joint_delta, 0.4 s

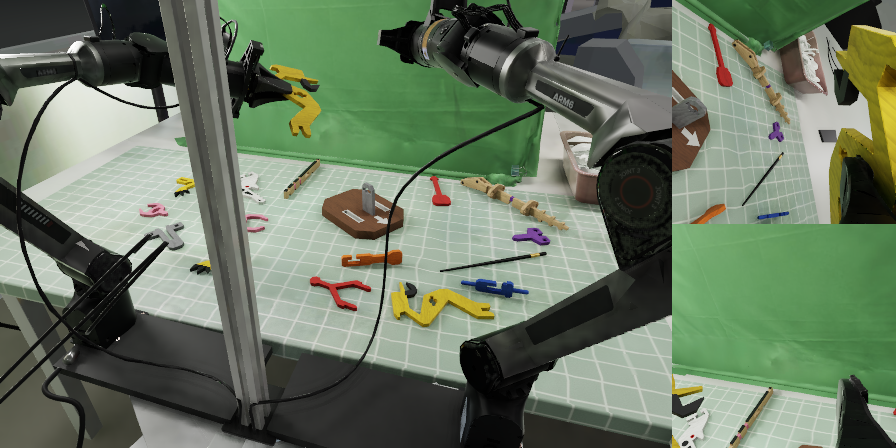R joints 38 63 -64 -49 20 56, 327 -116 411, 91 39 -17, 37 -92 -13, 24. L joints -13 64 -54 -68 36 10, 310 105 327, 66 -69 -29, -16 -51 85, 8. Camera -390 -207 531, 81 25 -54, 29 -96 0

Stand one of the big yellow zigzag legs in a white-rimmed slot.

R452431583367421506499 L432466542546565482492
